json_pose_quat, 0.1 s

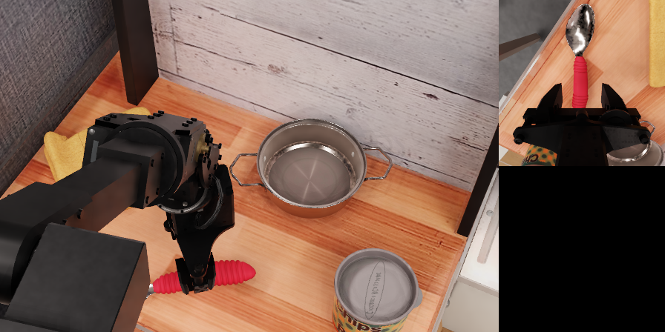R 252 56 48, -1 -1 -100, 78 62 -2, 47. Camera -8 -122 620, 52 25 -82, 43 -90 0
{"arm": {"position": [0.252, 0.056, 0.048], "rotation": [0.002, -0.435, -0.900, 0.008], "gripper": 0.047}}

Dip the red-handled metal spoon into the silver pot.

{"arm": {"position": [0.250, 0.057, 0.025], "rotation": [0.008, -0.427, -0.904, 0.012], "gripper": 0.046}}
